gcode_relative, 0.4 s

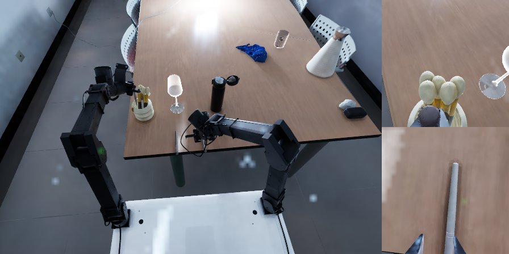R 327 -58 66, 42 7 -90, 10 -99 -3, 24. L 534 251 224, 72 -37 -59, -43 -90 4, 10. Camera -179 22 881, 57 -3 -82, -8 -100 -2

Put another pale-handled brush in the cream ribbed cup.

T1 G91 G1 X0.1 Y-2.8 Z-1.5 A-0.8 B0.3 C-1.3 S24.0
T2 G91 G1 X3.3 Y-2.5 Z-3.0 A0.5 B-0.3 C0.1 S0.0
